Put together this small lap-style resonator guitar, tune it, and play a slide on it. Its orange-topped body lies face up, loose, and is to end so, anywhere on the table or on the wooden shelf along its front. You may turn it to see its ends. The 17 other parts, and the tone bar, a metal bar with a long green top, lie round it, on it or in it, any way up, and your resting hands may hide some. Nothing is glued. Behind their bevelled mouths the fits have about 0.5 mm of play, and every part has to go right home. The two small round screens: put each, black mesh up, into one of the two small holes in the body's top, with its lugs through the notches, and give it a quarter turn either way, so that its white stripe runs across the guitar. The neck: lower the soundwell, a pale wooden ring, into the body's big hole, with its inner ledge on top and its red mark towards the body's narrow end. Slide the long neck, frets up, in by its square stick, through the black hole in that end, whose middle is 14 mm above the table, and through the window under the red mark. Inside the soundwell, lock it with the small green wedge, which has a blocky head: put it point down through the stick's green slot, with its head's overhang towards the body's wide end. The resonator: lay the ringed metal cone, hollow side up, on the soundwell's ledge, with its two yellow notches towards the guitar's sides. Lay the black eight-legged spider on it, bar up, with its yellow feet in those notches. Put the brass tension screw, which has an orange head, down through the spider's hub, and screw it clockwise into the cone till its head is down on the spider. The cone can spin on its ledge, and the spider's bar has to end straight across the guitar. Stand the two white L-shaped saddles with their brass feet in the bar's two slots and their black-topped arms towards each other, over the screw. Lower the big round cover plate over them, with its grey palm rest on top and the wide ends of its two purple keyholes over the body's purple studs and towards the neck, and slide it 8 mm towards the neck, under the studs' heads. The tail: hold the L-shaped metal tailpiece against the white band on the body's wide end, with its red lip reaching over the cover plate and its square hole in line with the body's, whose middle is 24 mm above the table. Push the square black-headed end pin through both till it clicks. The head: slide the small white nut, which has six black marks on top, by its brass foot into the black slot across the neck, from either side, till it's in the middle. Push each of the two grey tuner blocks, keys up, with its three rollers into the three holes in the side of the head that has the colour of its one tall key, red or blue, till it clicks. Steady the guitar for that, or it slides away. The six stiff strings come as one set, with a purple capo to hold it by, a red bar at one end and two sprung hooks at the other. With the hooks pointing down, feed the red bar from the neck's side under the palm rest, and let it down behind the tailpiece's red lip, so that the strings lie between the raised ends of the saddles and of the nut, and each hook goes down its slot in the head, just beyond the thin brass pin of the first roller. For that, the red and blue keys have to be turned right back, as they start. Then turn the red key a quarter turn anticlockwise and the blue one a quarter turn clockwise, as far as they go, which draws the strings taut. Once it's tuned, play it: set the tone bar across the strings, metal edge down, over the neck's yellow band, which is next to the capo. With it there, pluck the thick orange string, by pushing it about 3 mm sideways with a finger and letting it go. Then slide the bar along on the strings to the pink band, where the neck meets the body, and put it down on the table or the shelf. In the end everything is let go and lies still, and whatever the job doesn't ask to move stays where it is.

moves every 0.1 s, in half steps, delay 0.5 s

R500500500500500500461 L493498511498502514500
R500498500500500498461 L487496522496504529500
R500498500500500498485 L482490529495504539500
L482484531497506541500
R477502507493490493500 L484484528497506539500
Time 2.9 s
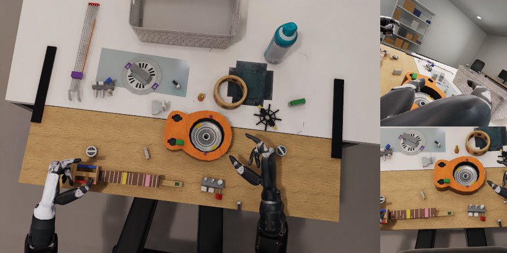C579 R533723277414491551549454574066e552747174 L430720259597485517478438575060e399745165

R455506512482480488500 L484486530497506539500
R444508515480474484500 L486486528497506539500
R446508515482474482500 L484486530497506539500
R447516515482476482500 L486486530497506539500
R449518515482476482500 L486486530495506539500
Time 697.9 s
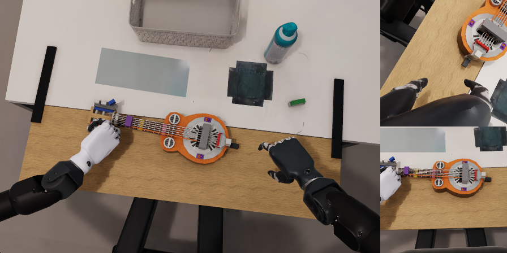C579 R550723268465594494462492592058e595642208 L439740291475586544592507538019e370698228

L500500500500464500490
L500500500500462500490e540570499
L502500500500464498490e546580496
L504502499499462496490
L504504497500464498490
L514502496499468496492e563564504
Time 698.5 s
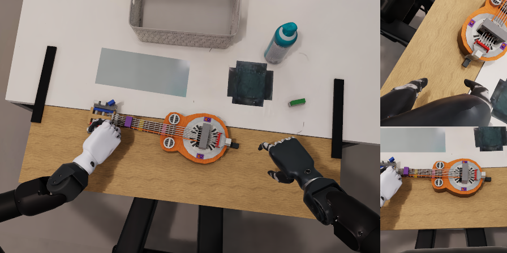C579 R550723268465594494462492592058e595642208 L438740291470586541587508548019e373700230

L520504495499468494500e570570499
L500500500500500500500
L500500500500500500500
L488498500500492502500
L508502497
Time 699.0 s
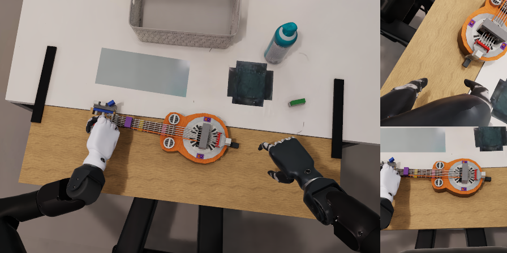C579 R550723268465594494462492592058e595642208 L436740292456585529566509574000e382713231

L508502499
L504502499
hold
L504482503500500500528
L505462507500500500528
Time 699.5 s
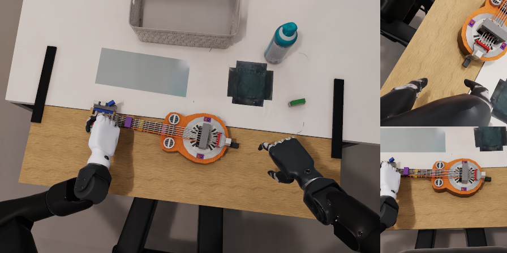C579 R550723268465594494462492592058e595642208 L436739293454585526559508580000e388719231

L511466519501488494519e554544497
L516478528503476490505e628614463
L523506523498466482500
L526526515491464477500
L529520518493466479500
L527510523495468480500
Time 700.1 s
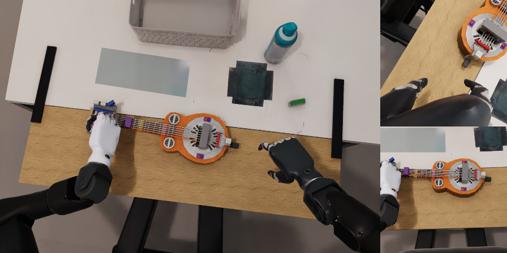C579 R550723268465594494462492592058e595642208 L436735294453585525558507581022e392720232

L527504525496468482500
L528500527498468484500
L528500529498468484500
L526500531498468484500
L526498531500468484500
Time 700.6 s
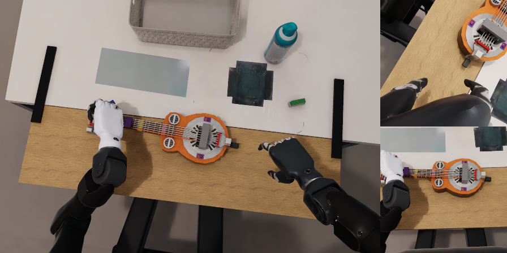C579 R550723268465594494462492592058e595642208 L439734301457589514533502594023e422737227

L528496531500468486500e582462524
L526496529498470486500e576458522
L528498527498476486500
L521494521501482490500
L510500513501492494500
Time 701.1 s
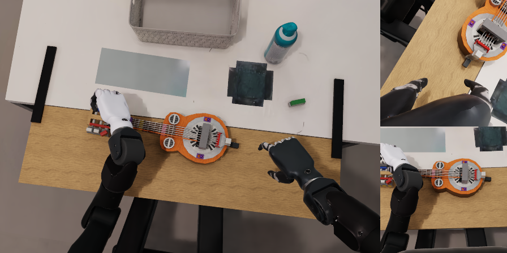C579 R550723268465594494462492592058e595642208 L442734307466594501504500600023e442734231

L505506505
L500514500
L498518500e509506491
L498516498e509504491
L500510498
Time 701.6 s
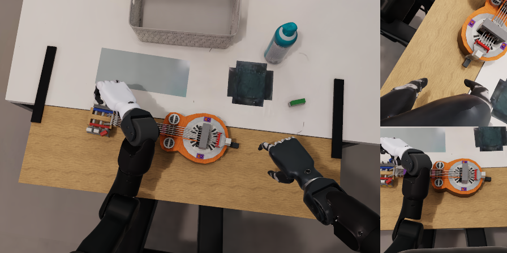C579 R550723268465594494462492592058e595642208 L446734313475597495482501598023e454726236

L502506500
L500502500
hold
hold
hold
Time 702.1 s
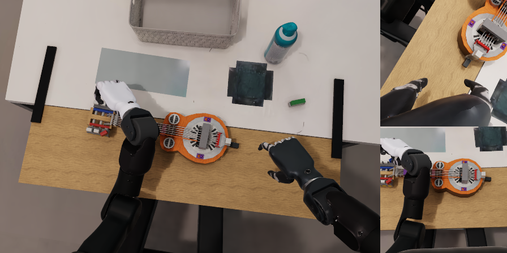C579 R550723268465594494462492592058e595642208 L445736313476597495481501598023e456727235

hold
L498504500500500502500
L494506501
L494512501
L494516501
L494516499
L496512499
L496510501
L496506501
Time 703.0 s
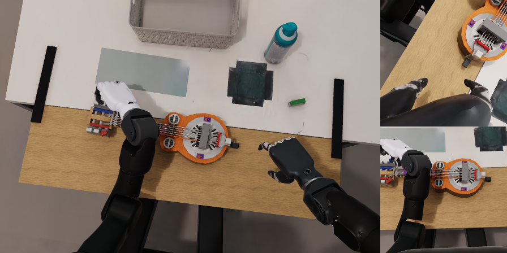C579 R550723268465594494462492592058e595642208 L445737313475597495482501598023e456727235

L496502501
hold
hold
hold
L494500501502498502474
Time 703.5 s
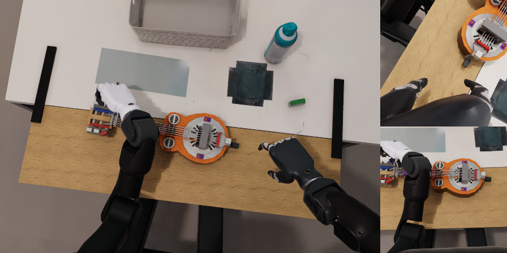C579 R550723268465594494462492592058e595642208 L444740313475597495482501598023e455728234

L492500501502498502474
L496502499500500500494
L498502500500500500494
L498502500500500500494
hold
hold
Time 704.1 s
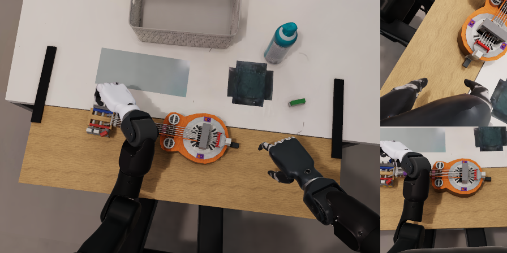C579 R550723268465594494462492592058e595642208 L444740313475597495481500598010e455728234

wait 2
L498500498500514500494
L500500498500530500494
L498500498500536502494
L496500497500536502494
L494500497500536502494
L494500497502536502494
L494500497502536502494
L494500497502536502494
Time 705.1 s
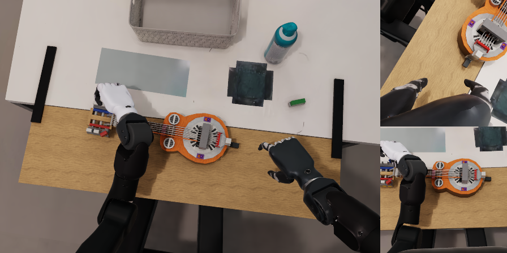C579 R550723268465594494462492592058e595642208 L444740313475597499497501600010e451732232

L494500499500534502494e419508500
L494500499500534502494e408502504
L492500499501536504494
L490500499503536504494
L492500499500536502494
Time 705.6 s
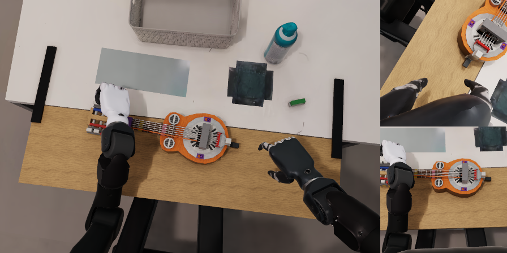C579 R550723268465594494462492592058e595642208 L444740313475597507527500596010e441736229

L492500499500536502494e402478507
L492500499501536504494e394466510
L492500501503536504494
L490500501501536504494
L492502501501536504494e409442514
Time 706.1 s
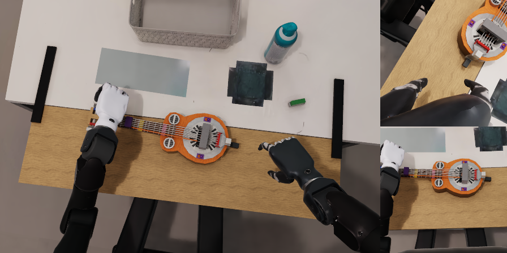C579 R550723268465594494462492592058e595642208 L444740312479597514555499583009e423736229

L492500501501538504494
L490500501501536506494
L490500503501536504494
L492500503501536504494e437408528
L492500503499536506494
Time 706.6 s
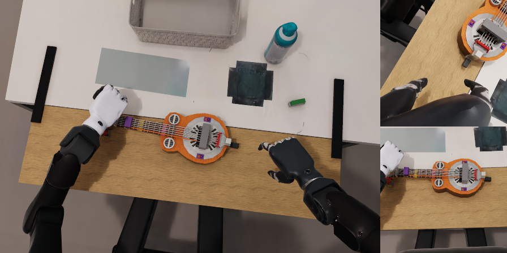C579 R550723268465594494462492592058e595642208 L444740311486597521579498561009e402728230

L490500503499536506494
L493498505501536504494
L493498505501536504494
L500500500500500500494
L500500500500500500494
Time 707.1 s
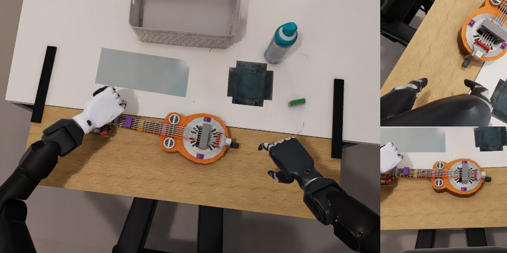C579 R550723268465594494462492592058e595642208 L444740311494597525594498533009e385711235

L501502496500506500494
L500500500500506500494
hold
Le504514497
L502500500500510500494
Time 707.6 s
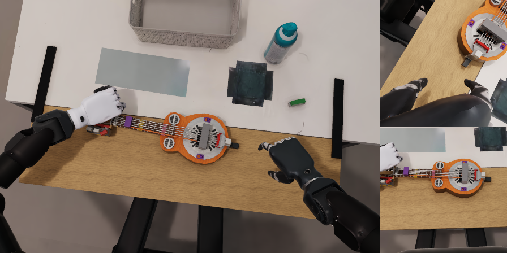C579 R550723268465594494462492592058e595642208 L444740311499597526599497514010e381695241

L502498500498516498494e506468517
L500500498498520502494e507452523
L500500500500500500494
L500500500500500500494
hold
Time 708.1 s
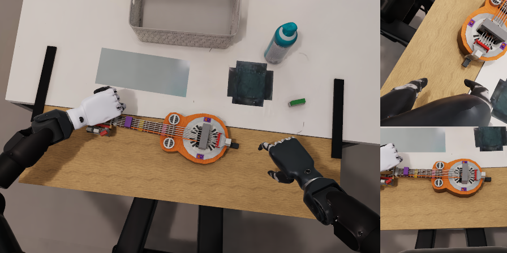C579 R550723268465594494462492592058e595642208 L444740311501596527599496510010e381695241

hold
hold
hold
L502500500500502500520
L502500500500502500520
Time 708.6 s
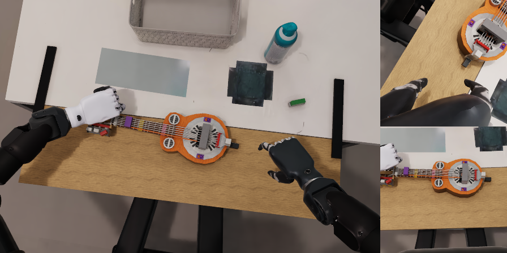C579 R550723268465594494462492592058e595642208 L444740311504596526600494505010e381691243

L502500500500500500512
hold
hold
hold
hold
L500492498
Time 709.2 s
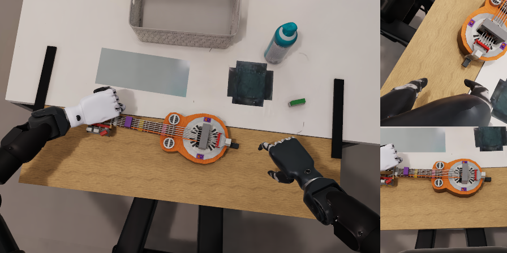C579 R550723268465594494462492592058e595642208 L444741310504597526600495503020e381690243

L500484498
L499468496
L497456496e488450504
L498466498e493456505
L496482503
L500492502
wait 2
